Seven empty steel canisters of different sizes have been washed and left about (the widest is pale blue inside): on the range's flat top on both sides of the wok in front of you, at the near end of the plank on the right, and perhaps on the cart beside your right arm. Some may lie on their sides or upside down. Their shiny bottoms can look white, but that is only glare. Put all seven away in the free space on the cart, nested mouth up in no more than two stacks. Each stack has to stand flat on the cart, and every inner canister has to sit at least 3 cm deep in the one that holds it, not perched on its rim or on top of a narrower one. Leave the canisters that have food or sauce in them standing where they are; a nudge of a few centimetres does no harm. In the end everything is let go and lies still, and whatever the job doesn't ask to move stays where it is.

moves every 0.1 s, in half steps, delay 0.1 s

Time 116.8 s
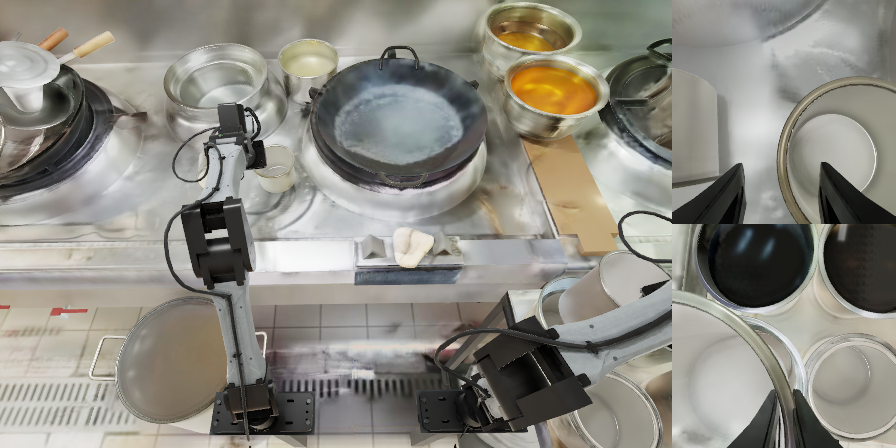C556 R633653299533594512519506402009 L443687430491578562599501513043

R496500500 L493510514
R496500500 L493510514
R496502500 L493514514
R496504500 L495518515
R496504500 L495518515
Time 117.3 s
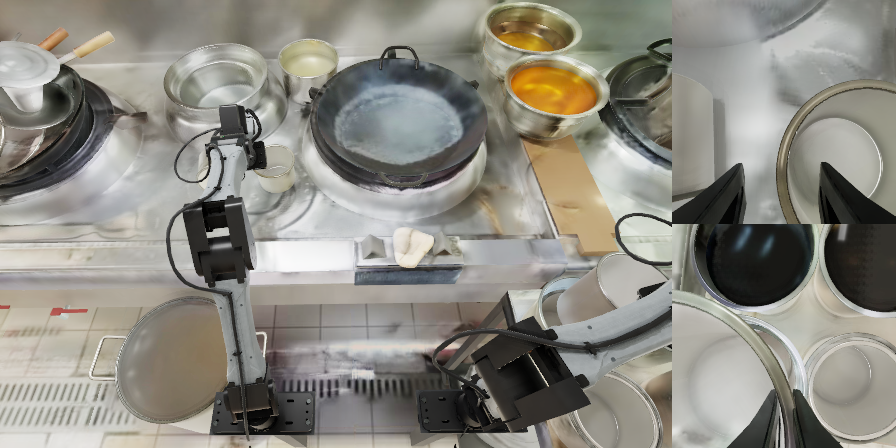C556 R633655299533594512519506402009 L442689431491578563599501513043

R496504500 L495518515
R497502501 L495516515
R497502501 L496514516
R497506501 L496514516
R496510500 L498514517
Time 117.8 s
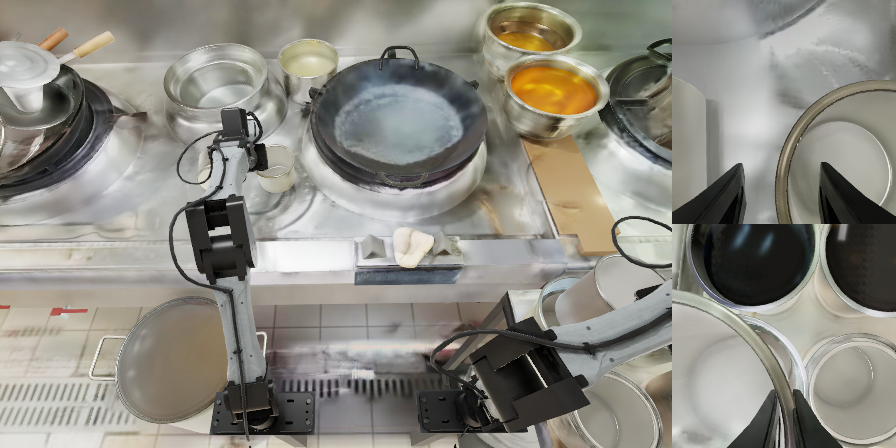C556 R633657299533594512519506402009 L442692433491578562599501513043

R496512500 L499516515
R496510500 L499516515
R496510500 L501510512
R496510500 L502506510
R497512501 L500500509
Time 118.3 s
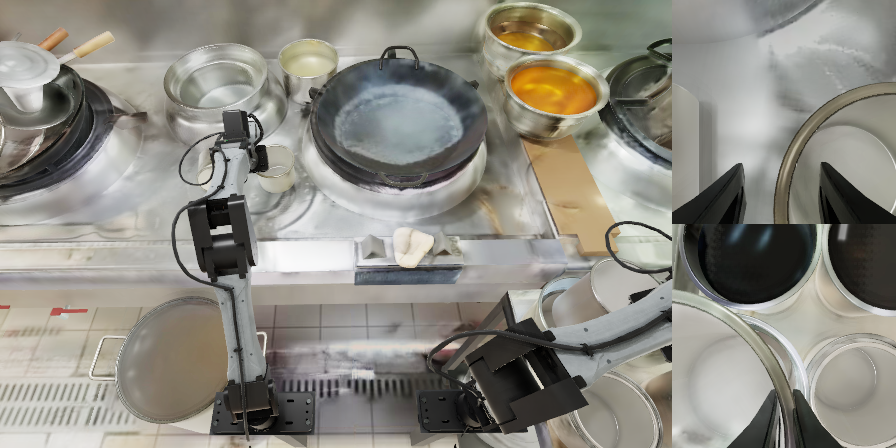C556 R633660299533594512519506402009 L442695434491578562599501513043

R497510501 L500500509
R500510500 L500500509
R502510501 L501502507
R502508501 L500504504
R502508501 L499504502
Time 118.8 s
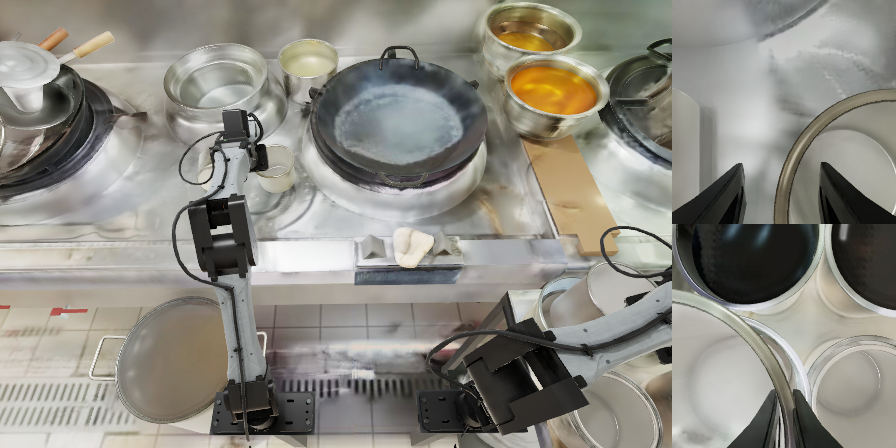C556 R633663299533594512519506402009 L442695435491577563599501513043

R503510499
R502506501
R498506499500500496491
R496506498502500492491
R495504497502500492491
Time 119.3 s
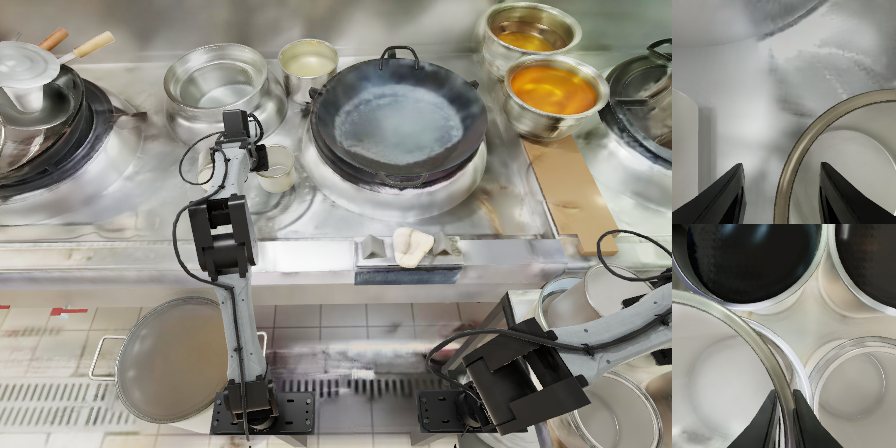C556 R633666299533593513519506402009 L442695435491577563599501513043

R494504499501500489491
R492506498501500489491
R492508498501500489491
R493504496500500491491
R493504496499500493491
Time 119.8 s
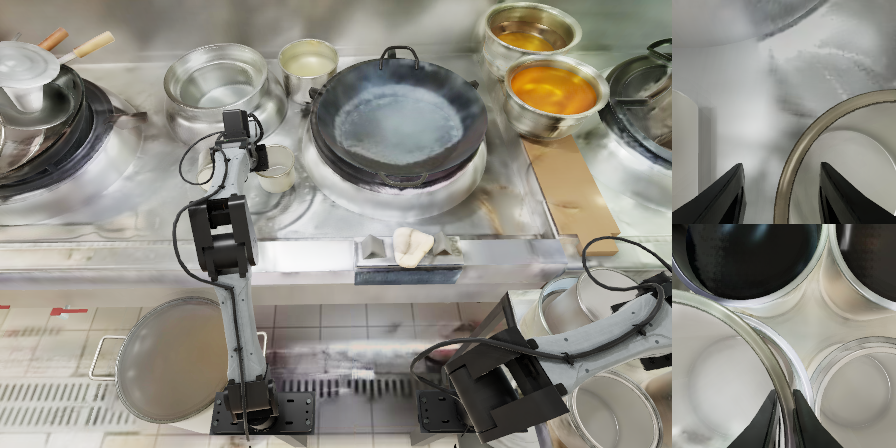C556 R632669299539591515520507402009 L442695435491577563599501513043

R492506498499500493491
R490508497498500490491
R490508497498500490491
R492508498497500492491
R494510499496500494491
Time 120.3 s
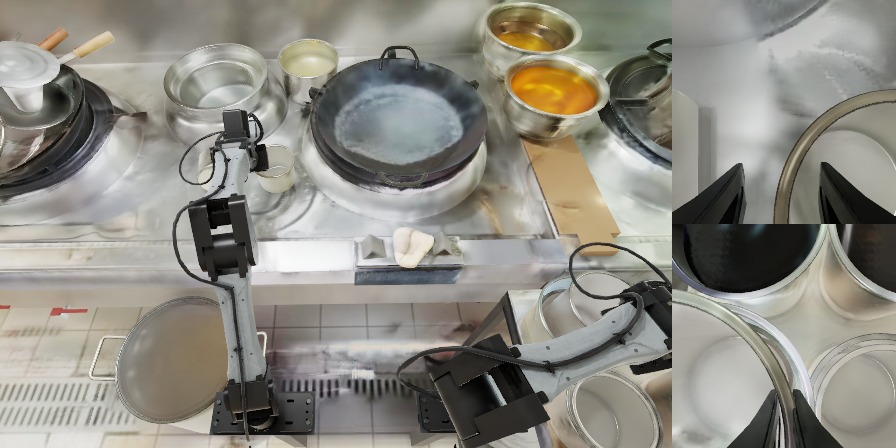C556 R630671298543589516520507402009 L442695435491577563599501513043

R496512498498502495491
R496512498498502495491
R496506498
R498508499
R500508500
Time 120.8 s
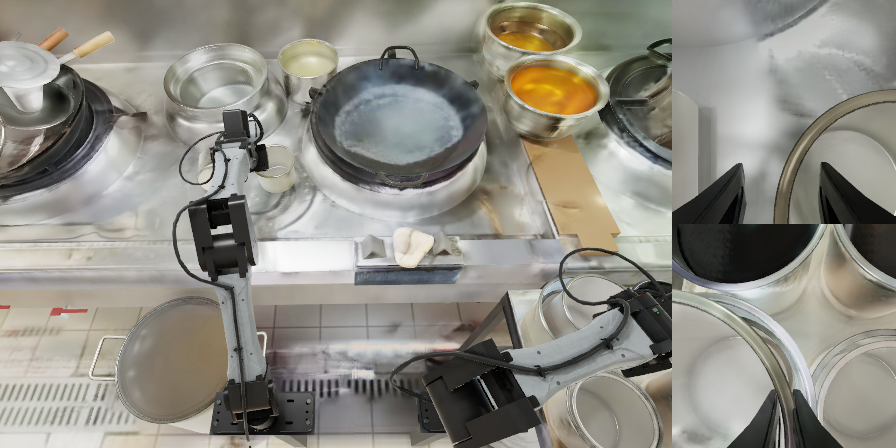C556 R629675298544589516520507402009 L442695435491577563599501513043

R500512500
R500512500
R500512500495500497491
R500506500
R502506501
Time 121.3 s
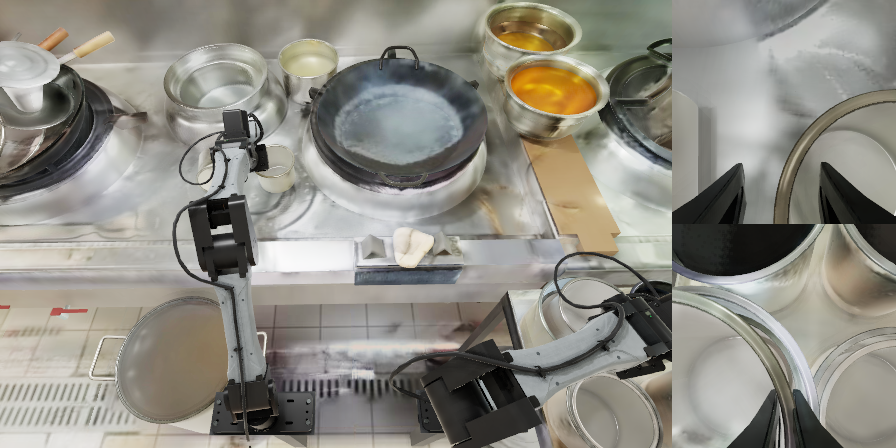C556 R629678298543589515520507402009 L442695435491577563599501513043

R503508499
R501512498
R500514500
R500514500
R500508500
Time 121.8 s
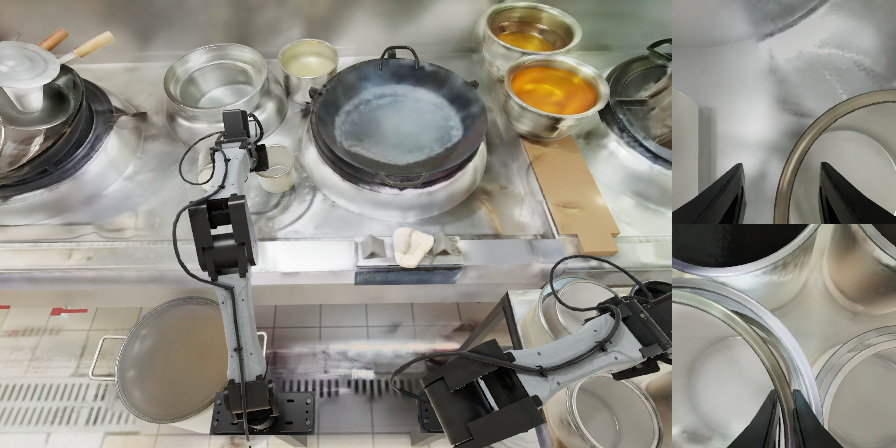C556 R629682298544589515520506402009 L442695435491577563599501513043

R501508498
R501508498
R500512500
R499514497
R499512497494502499491
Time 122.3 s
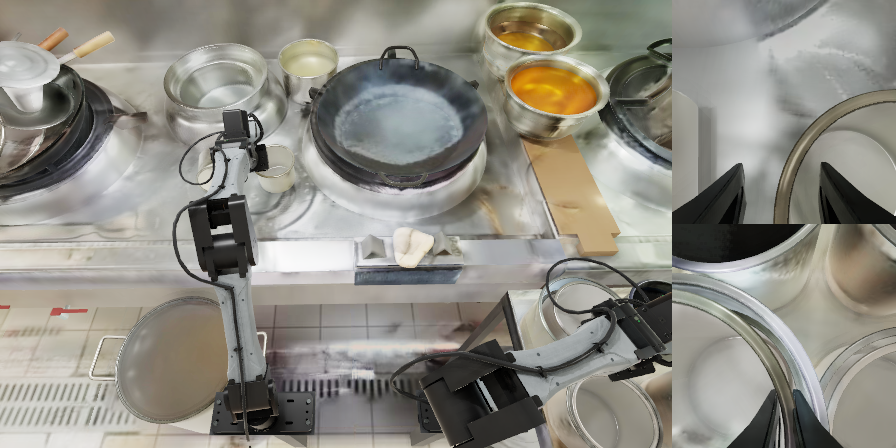C556 R629684299545588516521507402009 L442695435491577563599501513043

R499508497494502499491
R500506496496502500491
R500504496
R500504496
R500504496
R500504496
R500504496
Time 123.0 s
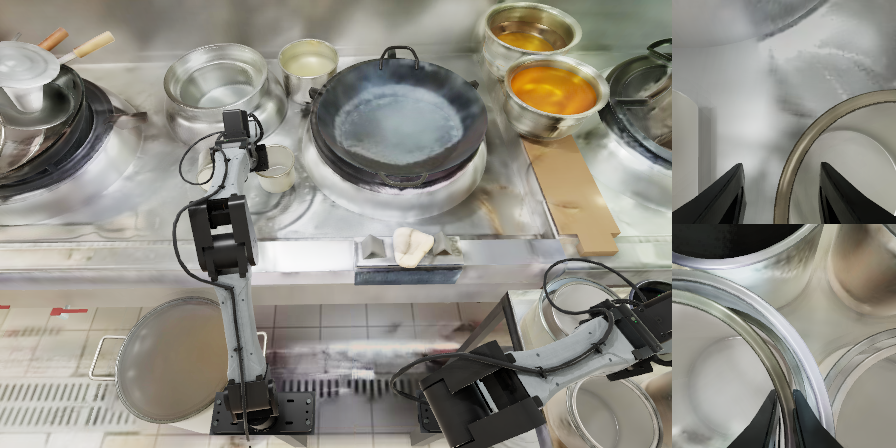C556 R629684299545588515521506402009 L442695435491577563599501513043

R500502496
R500502496
R500502496
hold
hold
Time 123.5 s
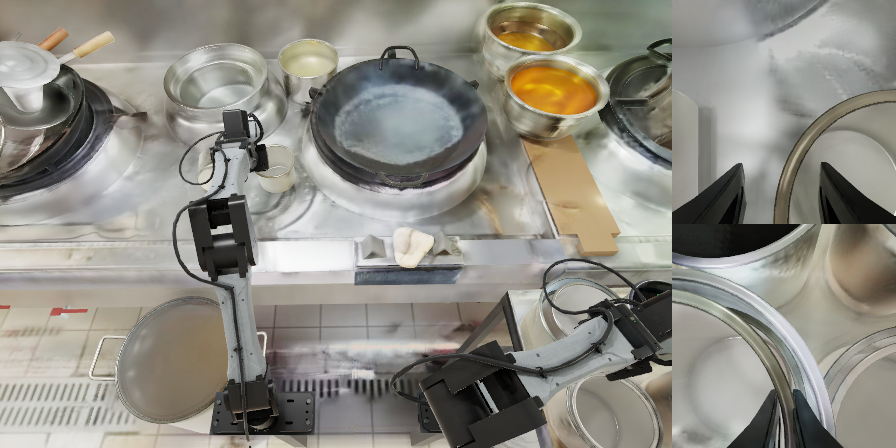C556 R629684299545588515521506402009 L442695435491577563599501513043

hold
R498500499497502501516 L500500500500500500460
R500498500497502501516 L500500500500500500460
R500496500497502501512 L500500500499500502480
R501496494 L500500500499500502491
R498480495 L500500500499500502491
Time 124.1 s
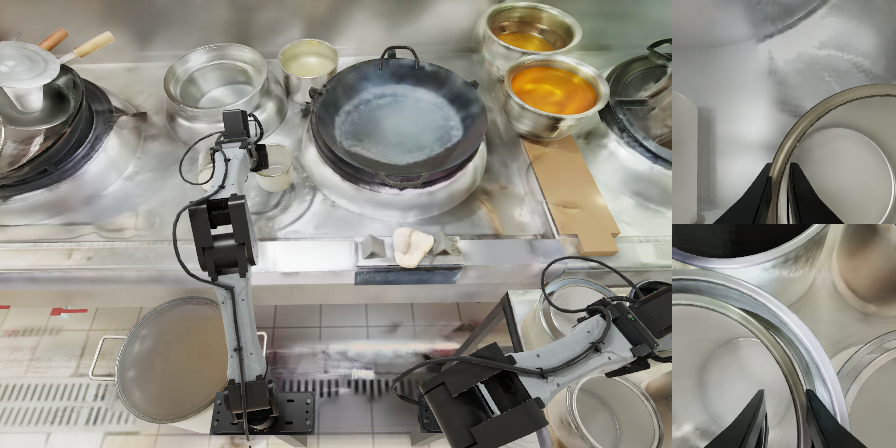C556 R629684300545588516521507402023 L442695435492577563599500513010

R497462492 L498500499500500500491
R497438492 L500478496
R499418497 L502456492499502502491
R497404514501494494500 L510424485501510503491
R494398526502490492500 L517392484504518504491
